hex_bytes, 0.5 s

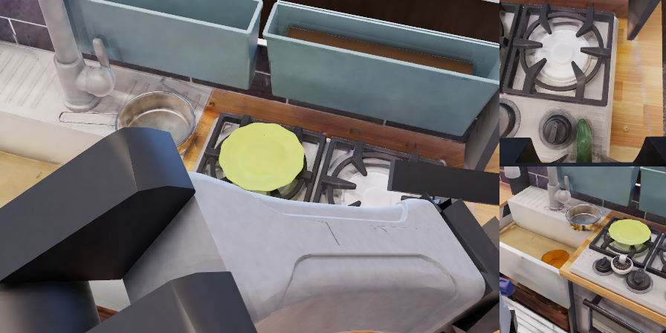R 152 585 220, 8 85 51, 99 1 -16, 36. Camera 628, 0 83 56, 100 0 0

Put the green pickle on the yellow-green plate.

8008028037FC8037F4DA8
